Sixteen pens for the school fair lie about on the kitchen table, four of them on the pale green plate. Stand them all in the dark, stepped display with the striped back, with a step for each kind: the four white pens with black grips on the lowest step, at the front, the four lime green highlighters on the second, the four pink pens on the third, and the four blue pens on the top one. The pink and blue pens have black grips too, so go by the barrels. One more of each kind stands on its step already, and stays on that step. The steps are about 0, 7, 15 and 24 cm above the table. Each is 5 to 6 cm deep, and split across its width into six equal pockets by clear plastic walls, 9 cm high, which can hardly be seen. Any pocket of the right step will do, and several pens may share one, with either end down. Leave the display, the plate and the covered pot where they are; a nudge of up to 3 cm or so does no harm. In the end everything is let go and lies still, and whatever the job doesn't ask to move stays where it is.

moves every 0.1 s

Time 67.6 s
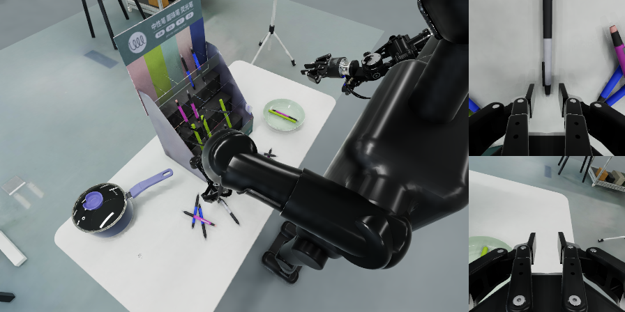C556 R567669468436549558552472581030e654595426 L483714342500600502580499560032e490595311

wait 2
L500503500
L500506500
L501508500
L502509500
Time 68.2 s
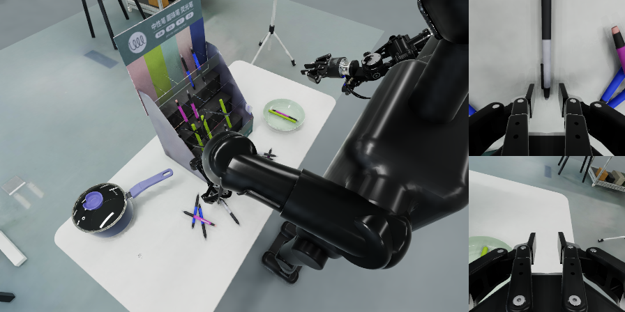C556 R567669468436549558552472581030e654595426 L483716341500600502580499560032e490597311

L501508500
L500507500
L500506501e498509496
L500506501e497509495
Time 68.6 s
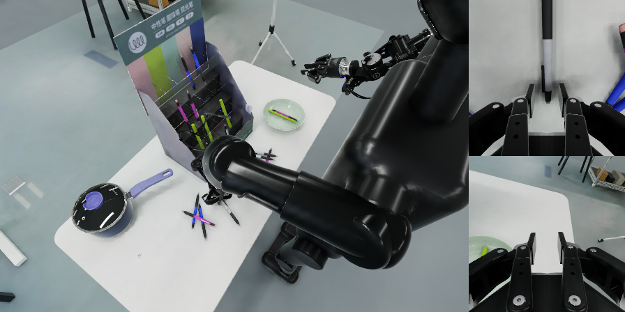C556 R567669468436549558552472581030e654595426 L483718342500600502580499560032e490599310

L501504499500499500469
L500502498499499501469
L500500500500500500482
L501500501500500500493
